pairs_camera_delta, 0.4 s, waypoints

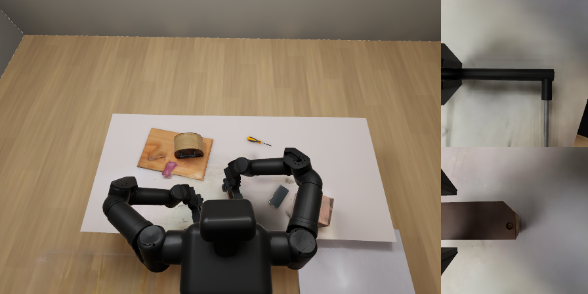R 61 230 1269, 3 42 91, -96 28 -10, 59. L -130 334 1312, 11 40 91, -95 31 -2, 13. Camera 1375, -2 -40 -92

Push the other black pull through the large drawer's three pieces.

R: position x=-7 y=-25 z=-52 rotation rx=-6.3 ry=-7.9 rz=+10.2 grip=+1 | L: position x=+39 y=-54 z=-28 rotation rx=+1.3 ry=+21.6 rz=-9.0 grip=-13
